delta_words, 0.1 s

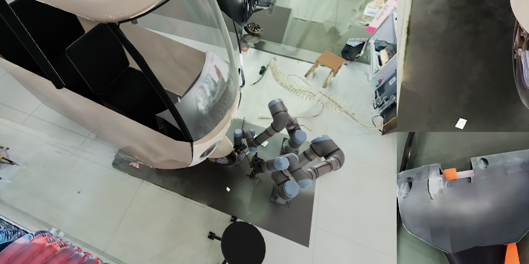R 410 1918 863, 14 97 -21, -84 0 -55, 77. L 352 1371 480, -44 88 17, 35 -1 94, 87. Camera 1934, 0 87 50, 100 0 0

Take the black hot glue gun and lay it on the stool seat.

R right 1 up 3 tipaway 0 close 40
